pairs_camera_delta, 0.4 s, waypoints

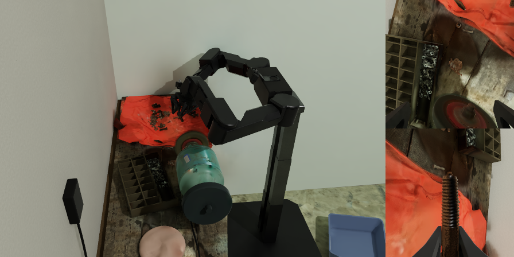R -67 -75 1953, -47 87 -14, -68 -46 -57, 16. L -55 -82 1690, -34 72 60, 82 -7 56, 84. Camera 1177, 0 -83 -56

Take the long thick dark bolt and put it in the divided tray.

R: position x=-7 y=+11 z=-62 rotation rx=-12.4 ry=-2.9 rz=+21.7 grip=-16 | L: position x=-26 y=-14 z=+59 rotation rx=-9.6 ry=+20.7 rz=-8.2 grip=-22
